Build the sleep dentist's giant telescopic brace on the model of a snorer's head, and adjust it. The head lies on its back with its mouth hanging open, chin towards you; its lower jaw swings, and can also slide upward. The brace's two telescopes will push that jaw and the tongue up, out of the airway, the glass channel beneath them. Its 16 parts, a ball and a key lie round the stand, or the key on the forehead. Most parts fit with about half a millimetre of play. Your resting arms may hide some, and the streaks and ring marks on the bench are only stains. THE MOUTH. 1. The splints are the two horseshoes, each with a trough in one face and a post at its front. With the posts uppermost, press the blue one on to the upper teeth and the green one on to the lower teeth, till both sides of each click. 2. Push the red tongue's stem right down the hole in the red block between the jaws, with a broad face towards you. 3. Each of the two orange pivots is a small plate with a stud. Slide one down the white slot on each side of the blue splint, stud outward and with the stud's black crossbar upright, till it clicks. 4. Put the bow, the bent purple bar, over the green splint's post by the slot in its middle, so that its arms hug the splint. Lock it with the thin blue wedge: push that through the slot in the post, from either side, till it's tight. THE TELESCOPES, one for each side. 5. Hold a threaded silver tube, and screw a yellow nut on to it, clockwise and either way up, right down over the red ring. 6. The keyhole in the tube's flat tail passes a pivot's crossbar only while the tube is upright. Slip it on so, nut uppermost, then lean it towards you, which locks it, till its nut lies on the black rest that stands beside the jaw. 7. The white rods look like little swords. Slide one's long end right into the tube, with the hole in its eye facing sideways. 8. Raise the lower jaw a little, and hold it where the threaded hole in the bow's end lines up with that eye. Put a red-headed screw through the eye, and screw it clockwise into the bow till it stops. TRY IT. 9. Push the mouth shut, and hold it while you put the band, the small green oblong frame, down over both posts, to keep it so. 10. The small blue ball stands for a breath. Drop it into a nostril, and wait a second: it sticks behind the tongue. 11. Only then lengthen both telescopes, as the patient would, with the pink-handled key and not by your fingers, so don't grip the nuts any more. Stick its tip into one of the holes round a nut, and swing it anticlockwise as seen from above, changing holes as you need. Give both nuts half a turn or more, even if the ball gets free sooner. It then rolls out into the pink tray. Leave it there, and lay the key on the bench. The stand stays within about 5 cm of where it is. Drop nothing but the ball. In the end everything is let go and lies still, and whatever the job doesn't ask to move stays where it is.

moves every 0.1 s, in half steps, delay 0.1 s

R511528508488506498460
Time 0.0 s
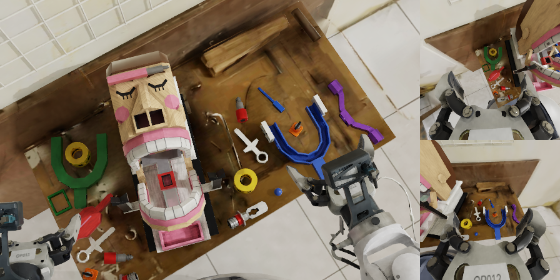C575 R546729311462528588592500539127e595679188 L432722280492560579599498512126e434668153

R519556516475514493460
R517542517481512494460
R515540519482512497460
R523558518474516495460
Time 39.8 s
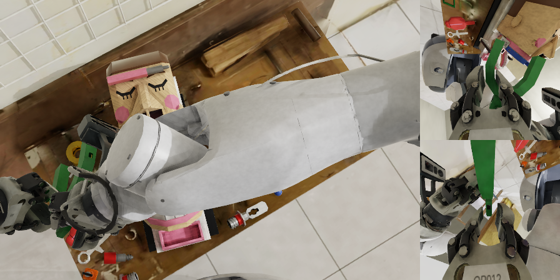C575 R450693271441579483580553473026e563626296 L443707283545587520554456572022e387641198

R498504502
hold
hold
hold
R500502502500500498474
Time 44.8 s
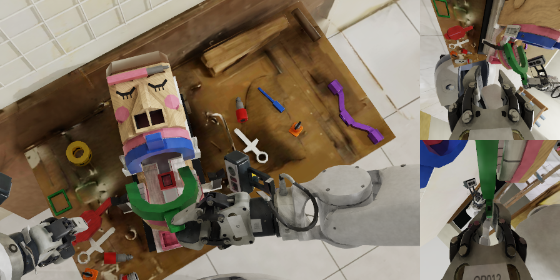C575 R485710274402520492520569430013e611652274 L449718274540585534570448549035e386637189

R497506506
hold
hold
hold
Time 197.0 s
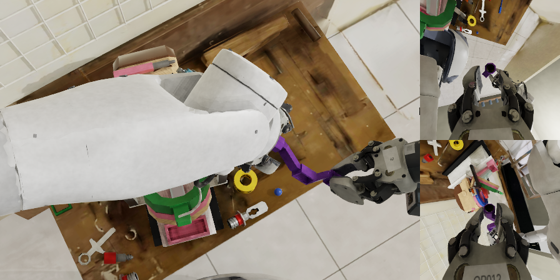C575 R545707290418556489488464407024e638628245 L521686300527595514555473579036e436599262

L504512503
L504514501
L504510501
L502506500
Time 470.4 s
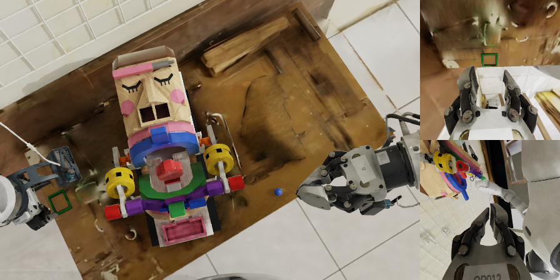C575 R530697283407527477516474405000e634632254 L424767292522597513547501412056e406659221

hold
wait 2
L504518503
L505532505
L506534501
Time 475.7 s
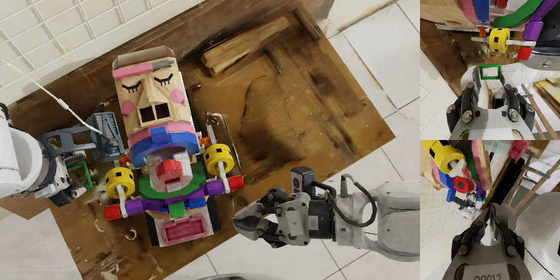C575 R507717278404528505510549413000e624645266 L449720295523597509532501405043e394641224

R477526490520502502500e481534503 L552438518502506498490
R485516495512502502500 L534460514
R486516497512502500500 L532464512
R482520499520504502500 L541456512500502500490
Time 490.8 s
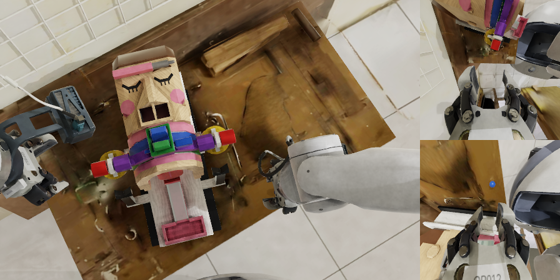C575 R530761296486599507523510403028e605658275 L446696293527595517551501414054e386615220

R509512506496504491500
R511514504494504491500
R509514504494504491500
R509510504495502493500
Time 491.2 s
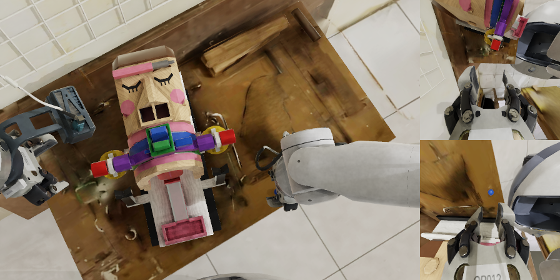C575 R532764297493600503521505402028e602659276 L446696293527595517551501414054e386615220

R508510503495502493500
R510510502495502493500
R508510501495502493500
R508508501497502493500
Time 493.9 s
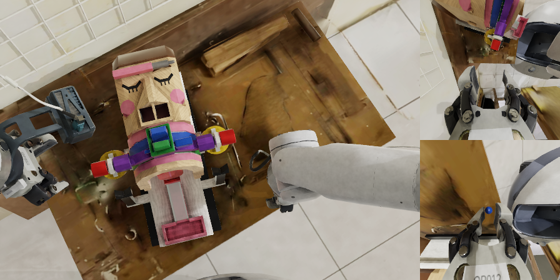C575 R534778297500600499518499402017e592666276 L446697293527595517551501414054e386615220

R502498502500500500492
R502498502500500500492
R502500502500500500492
hold
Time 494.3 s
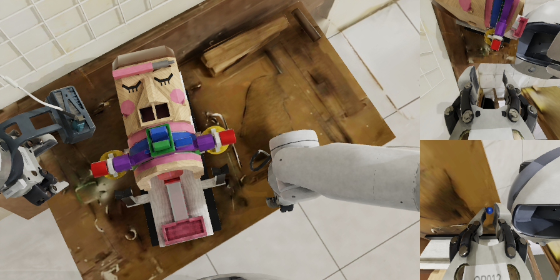C575 R534778297500600499518499402014e593665276 L446697293527595517551501414054e386614219

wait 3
R500470502 L476488489501504496500
R500444502 L451476479504508491500
R495446505 L452476485503506492500
R492444511504492501490 L479488494
R495434513505484497490 L498494502
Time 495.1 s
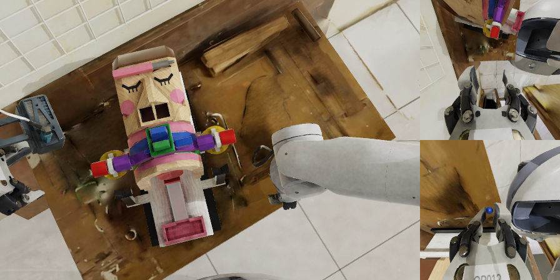C575 R535769298501600499520499402014e597662277 L439693290531594516547500412054e384613212

R494436513505484497490
R490438519507480497490e514486503
R492434523509474496490e511484504
R490448519509480498490
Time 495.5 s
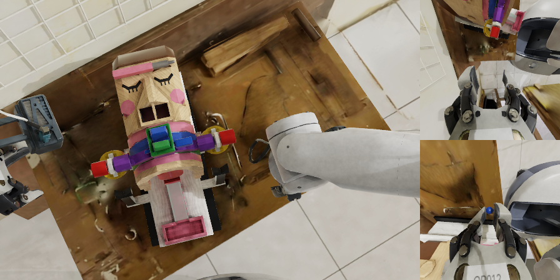C575 R534758301504600503533502405014e599658279 L439693290531594516547500412054e383613212

R490448519509478498490
R492438521509472494490
R490452519507480495490
R489452516507478497490
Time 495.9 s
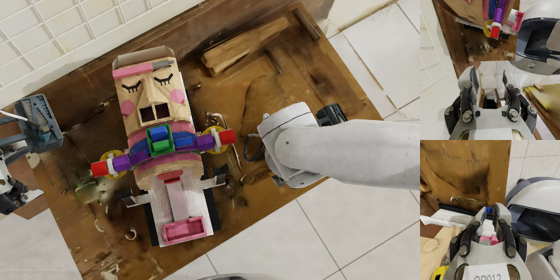C575 R533747305506599510548506412014e600654281 L439693290532593517547500412054e383613212

R489440516507470495490
R489454514507480497490
R487456514507480497490
R487444514507470493490
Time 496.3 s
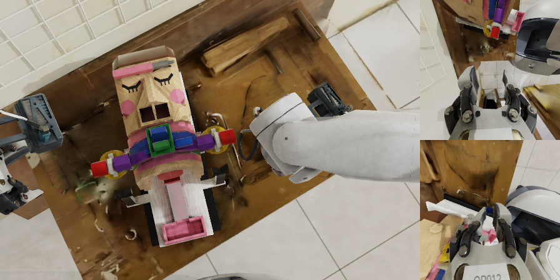C575 R531738308507599515561508421014e600649283 L439693290532593517547500412054e383613212

R478430518511466494490e489446528
R474434518511464494490e484438530
R475436516511464494490
R473436515511464494490
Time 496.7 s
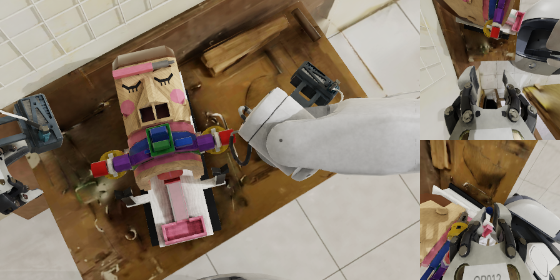C575 R527726311507597523578509439014e598641287 L439693290532593517547500412054e383613212

R469440513509464494490
R467442512509464496490e475428524
R463446512509464496490e465398526
R468444517513464494490
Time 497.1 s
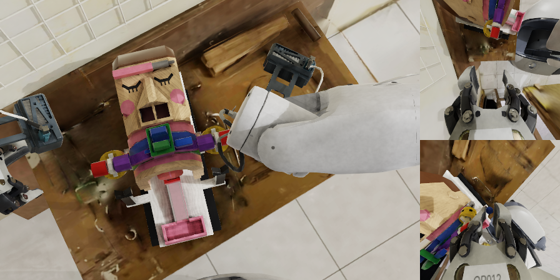C575 R520713314503595530593509464014e593628291 L439693290532593517547500412054e383613212

R465448514513466494490
R462450509511464494490e452402505
R457454510509464494490e449406501
R457454512511466494490
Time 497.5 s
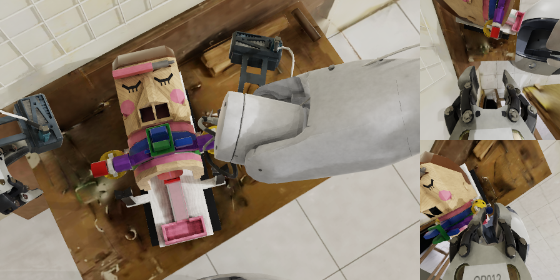C575 R511704315497593537599507490014e584611293 L439693290532593517547500412054e383613212

R451460511511466496490
R446464506509464496490e457446492
R444466508509466496490e451444489
R437466509511466498490
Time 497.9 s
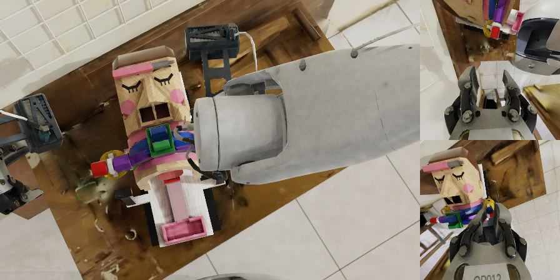C575 R502697316491591541599504512014e577601293 L439693290532593517547500412054e383613212

R433470508510466500490
R434476506508466499490
R458484505506480499490e451452477
R465492504506484501490e450454474
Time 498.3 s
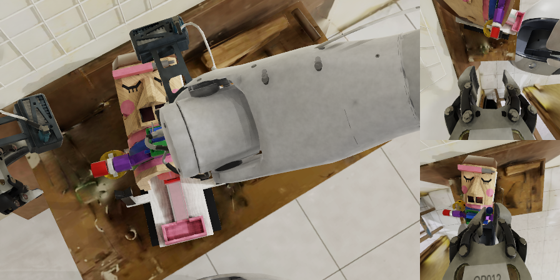C575 R489692317482589543594502535014e567594290 L439693290532593517547500412054e383613212

R462496507508480499490
R462498507506482499490
R473498503502488498490
R486508501500494500490e474486487
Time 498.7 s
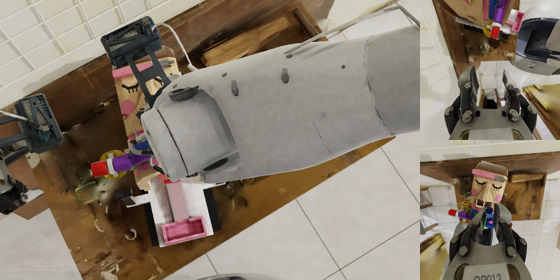C575 R482692318478587544589500546014e559588287 L439693290532593517547500412054e383613212

R494516501e476490489
R502518502
R500514500
R496516497
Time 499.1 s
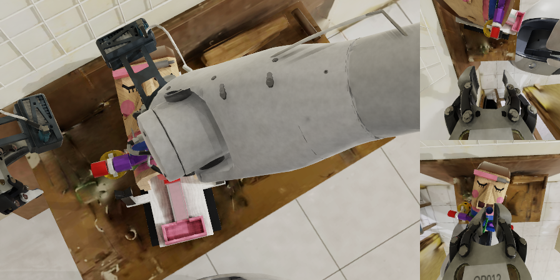C575 R481694319477587544588499547014e556587286 L439693290532593517547500412054e383613212

R496516497
R496516497e485500495
R498512498e485494493
hold
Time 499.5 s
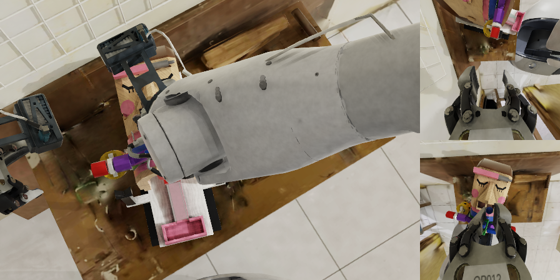C575 R481697318477587543588500547014e554588286 L439693290532593517547500412054e383613212

hold
hold
hold
hold
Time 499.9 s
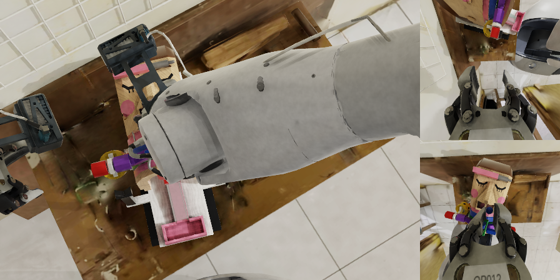C575 R481697319477587543588500547014e553588285 L439693290532593517547500412054e383613212

hold
R498506498502498500490
R500512498
R501514496
R501514496
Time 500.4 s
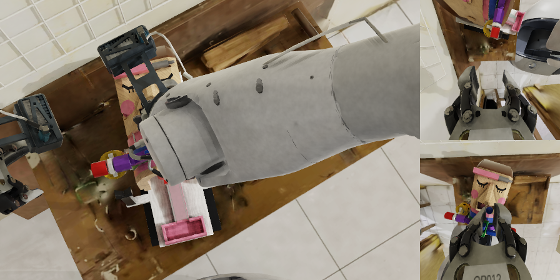C575 R481698319476587544588500548014e553589286 L439693290532593517547500412054e383613212

R500514498
R500514498
R500508500
hold
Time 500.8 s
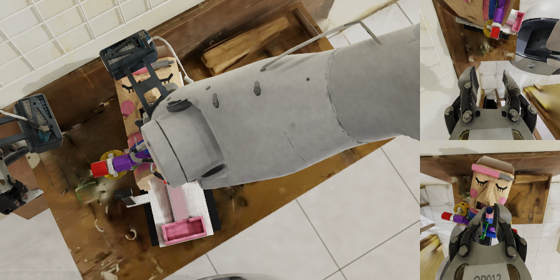C575 R481700318476587544588500548014e552590286 L439693290532593517547500412054e383613212

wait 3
R500502498500500500514
R500500500500500500513
R500500500500500500510
hold
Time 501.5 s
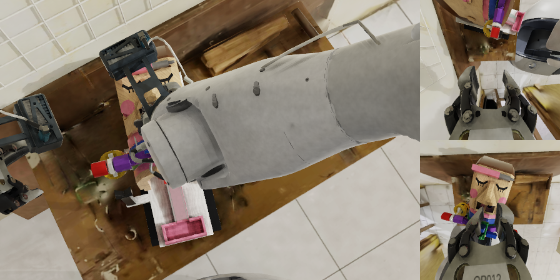C575 R481701318476587544588500548025e552590286 L439693290532593517547500412054e383613212

hold
hold
hold
hold
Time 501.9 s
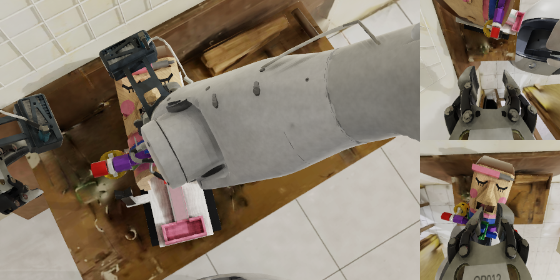C575 R481701318476587544588500548025e552590286 L439693290532593517547500412054e383613212

hold
R506482491
R510466481
R512454480
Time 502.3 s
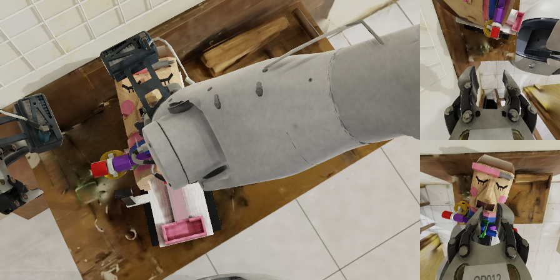C575 R482698317476587544588500548025e554588285 L439693290532593517547500412054e383613212

R512454480
R508470487
R503488494
hold
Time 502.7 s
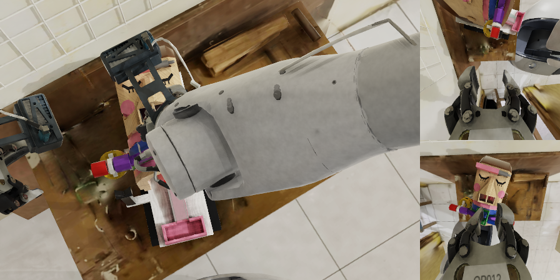C575 R483692314476586544587500548025e557584284 L439693290532593517547500412054e383613212

hold
hold
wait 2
Re517518515
Re533540529
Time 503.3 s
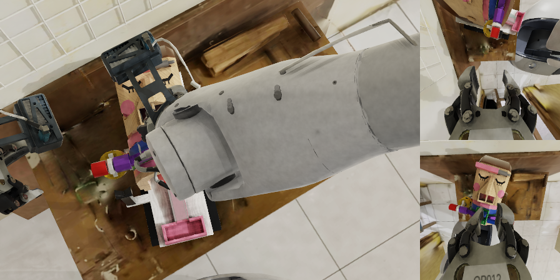C575 R483692314476586544588499548025e558585284 L439693290532593517547500412054e383613212

R499504496e541552534
R497504495e539558532
R497504493e535560529
R495504493e532560524
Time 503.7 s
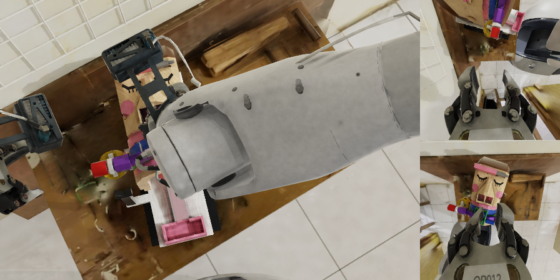C575 R484691315477586545588498548025e564593290 L439693290532593517547500412054e383613212

R495504493
R497504495
hold
hold
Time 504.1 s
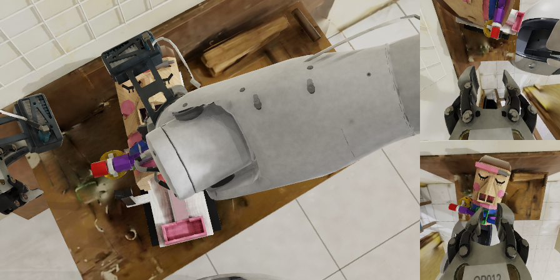C575 R483692314476587544588500548025e570598292 L439693290532593517547500412054e383613209

hold
R519494506493490503500 L495500471502496498500
R539488511489482506500 L490500441505492495500
R549484521491484504500e555446476 L491504429505492495500
R556482518489478506500e562450471 L498506455
R565478522486472508500 L503504482
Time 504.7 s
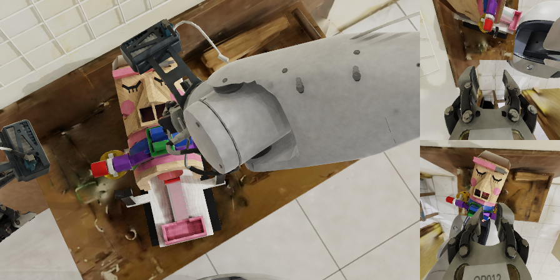C575 R490690315468589533581507559025e577593289 L437692281533592521551502414054e381612201

R558482527489472506500 L503502496
R536488523491470504500
R514494521495468503500
R506498521500468502500
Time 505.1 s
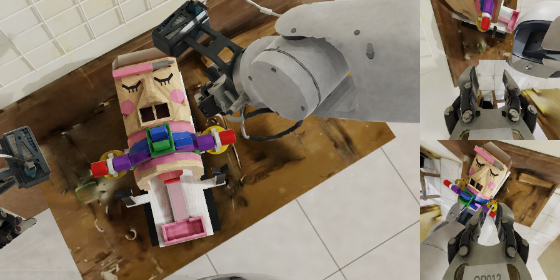C575 R498687319458589518565515575025e588589286 L437693280533592521551502414054e381612199

R499500518500466498500
R495504515501466496500
R493502517505466495500
R495504515508466491500
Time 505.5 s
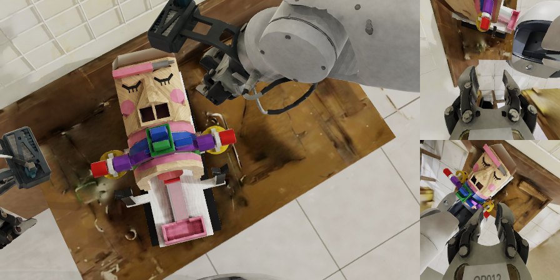C575 R498687322456590508544514589025e586589286 L437693280533592521551501414054e381612199

R494504513510468488500
R492504513513470486500
R488504512513470486500
R484504511513470484500
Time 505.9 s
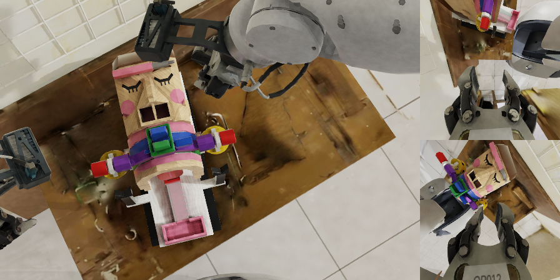C575 R496687325464593506521502598025e577589287 L437693280533592521551501414054e381612199

R467510512513472482500
R453512512515474483500
R437516509513476482500
R431518510514480480500
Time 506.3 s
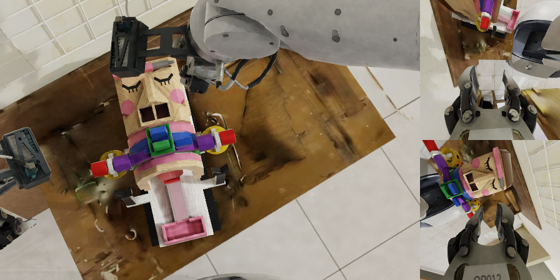C575 R488690328475596510503490599025e564590288 L437693280533592521551501414054e381612199

R442516508511486486500
R444516506509486485500
R445516510509484483500
R444516506508484487500
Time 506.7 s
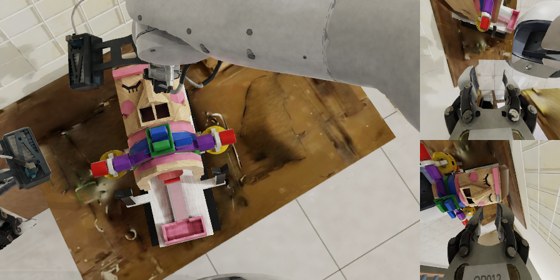C575 R476693329486598515490483598025e549594287 L437693280533592521551501414054e381612199

R467508504505492493500
R475508504505494495500
R475508505505492493500
R473510503503492492500
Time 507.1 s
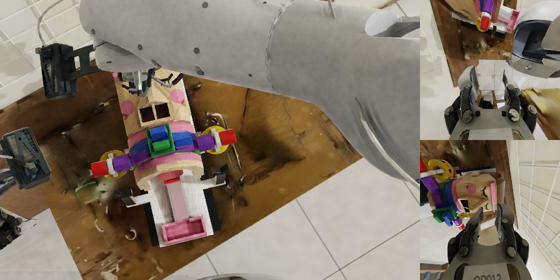C575 R471694330489598519485480597025e540598285 L437693280533592521551501414054e381612199

R479508502503494494500
R483506503503496494500
R487506502503496494500e491526502
R486506501503496496500e495528505
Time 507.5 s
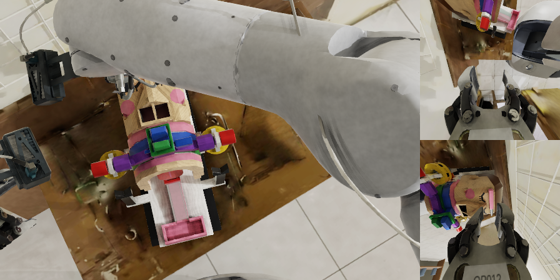C575 R467695331493597521480478595025e535602284 L437693280533592521551501414054e381612199

R482506497500496498500
R482504499
R488502498500496498500
R496502499
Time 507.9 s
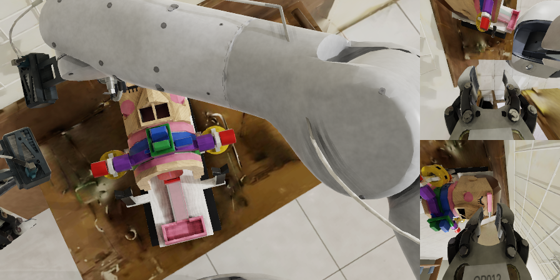C575 R464696332494597522478477595025e533606284 L437693280533592521551501414054e381612199

Re503508505
hold
R497502495
hold
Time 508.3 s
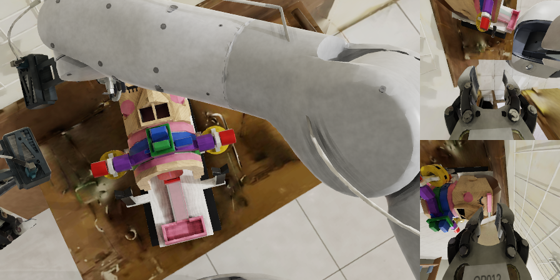C575 R464696332495597522477477595025e533607284 L437693280533592521551501414054e381612199

hold
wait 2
R499516504
R497530508
R499536506
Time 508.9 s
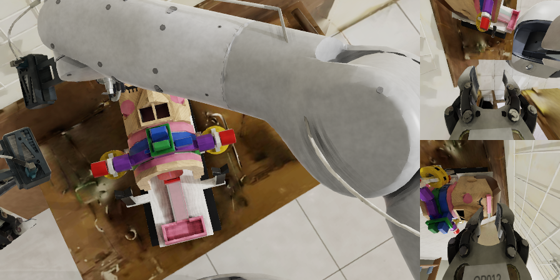C575 R464698332494597523477477594025e533608284 L437693280533592521551501414054e381612199

R499526504
R501520504
R499518504e503526507
R500518502e505526507
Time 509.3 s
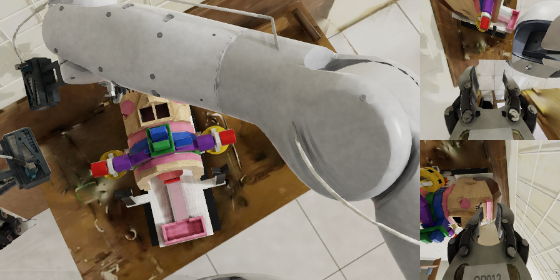C575 R464703334495597524476476594025e531613284 L437693280533592521551501414054e381612199

R496518497
R498516502
R500514502
R500512500
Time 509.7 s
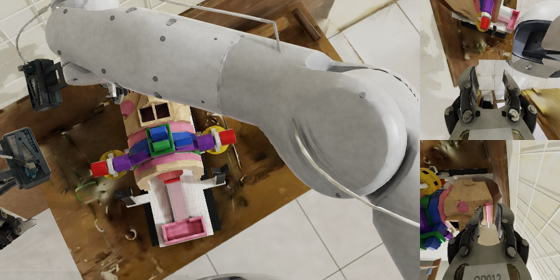C575 R463706334494597522477477595025e531616285 L437693280533592521551501414054e381612199

R500506500
hold
hold
hold
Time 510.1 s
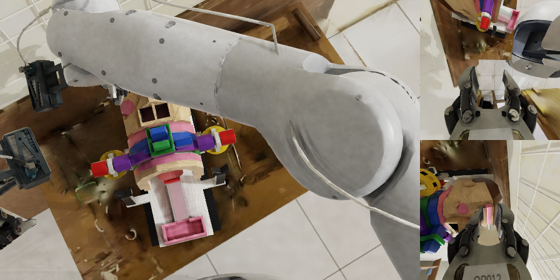C575 R463707334495597522477477595025e531617285 L437693280533592521551501414054e381612199

R502502500500500500474
R502502500500500500474
R502500500500500500486
R502500500500500500489
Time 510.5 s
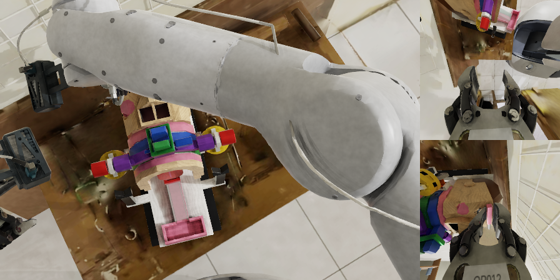C575 R463707334494597522477477595012e531617285 L437693280533592521551501414054e381612199

R502500500500500498489
R500500500500500498489
hold
hold
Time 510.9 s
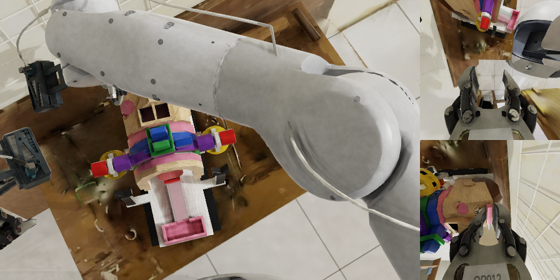C575 R463707334495597523477477594012e531617284 L437693280533592521551501414054e381612199

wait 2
R503472494 L507512493507494493500
R506442489 L515526486515486484500
R503444494 L514526480509488485500
R522454492501508504490 L512524480508490487500
